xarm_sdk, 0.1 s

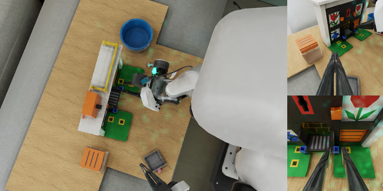R 308 -31 81, 86 11 -50, 12 -99 -1, 19. L 190 157 144, 84 -50 -23, -52 -85 -4, 0. Camera 202 130 955, 6 -17 -98, -94 -34 0
right.set_servo_cartesian([307.6, -30.9, 81.0, -178.5, -60.3, 5.6])
right.set_gripper_position(383)
left.set_servo_cartesian([190.0, 157.4, 144.4, -169.0, -76.7, -42.2])
left.set_gripper_position(0)

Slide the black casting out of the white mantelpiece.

right.set_servo_cartesian([312.0, -27.1, 80.0, -179.1, -60.0, 5.7])
right.set_gripper_position(376)
left.set_servo_cartesian([184.4, 162.7, 146.4, -172.2, -76.6, -38.7])
